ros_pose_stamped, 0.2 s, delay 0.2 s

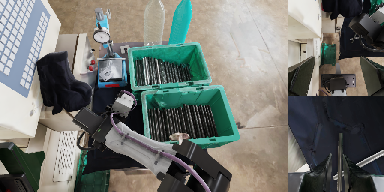R 313 100 53, 63 -9 -77, -42 -88 -24, 20. L 155 234 369, 81 -1 -59, -1 -100 0, 87. Camera 107 -10 706, 43 -2 -90, -5 -100 0
right_pose: {position: {x: 0.3134, y: 0.1002, z: 0.0531}, orientation: {x: -0.909, y: 0.245, z: -0.335, w: 0.043}}
right_gripper: {position: 0.0202}
left_pose: {position: {x: 0.1546, y: 0.2343, z: 0.3689}, orientation: {x: 0.892, y: -0.005, z: 0.453, w: 0.000}}
left_gripper: {position: 0.0868}

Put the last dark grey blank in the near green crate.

right_pose: {position: {x: 0.3124, y: 0.1023, z: 0.0204}, orientation: {x: -0.917, y: 0.234, z: -0.322, w: 0.018}}
right_gripper: {position: 0.0267}
left_pose: {position: {x: 0.1549, y: 0.2342, z: 0.3690}, orientation: {x: 0.892, y: -0.006, z: 0.453, w: 0.001}}
left_gripper: {position: 0.0870}
